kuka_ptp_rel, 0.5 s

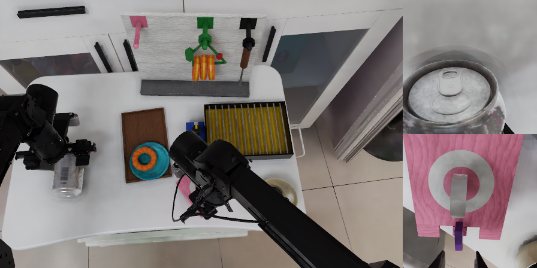R joints 47 119 118 -87 0 9, 278 -20 83, -4 -3 -100, 62 -79 0, 25. L joints 4 113 102 -76 -1 1, 367 331 36, -12 -1 -99, 8 -100 0, 66. Camera 158 12 761, 38 0 -93, 1 -100 0

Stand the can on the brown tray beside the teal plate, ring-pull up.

R: GRIP(25.6)
L: PTP_REL {A1 -0.75, A2 -10.00, A3 -7.99, A4 8.70, A5 0.90, A6 0.26}
L: GRIP(24.8)
